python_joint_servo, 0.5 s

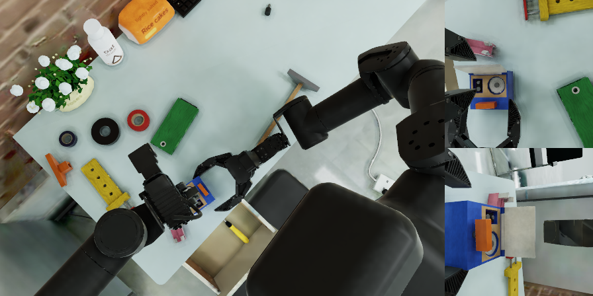R joints -29 -48 91 -92 -30 -25 8, 263 39 39, 19 93 -30, 98 -20 -1, 97. L joints -83 44 -104 -128 157 16 78, 275 82 150, 0 0 -100, -21 -98 0, 41. Camera 199 22 998, 11 -12 -99, -73 -69 0
right.servo_j([-0.499, -0.831, 1.582, -1.605, -0.517, -0.428, 0.145])
right.gripper.move(0.097)
left.servo_j([-1.455, 0.773, -1.814, -2.235, 2.744, 0.280, 1.368])
left.gripper.move(0.041)

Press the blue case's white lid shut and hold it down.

right.servo_j([-0.502, -0.829, 1.581, -1.599, -0.515, -0.428, 0.149])
right.gripper.move(0.037)
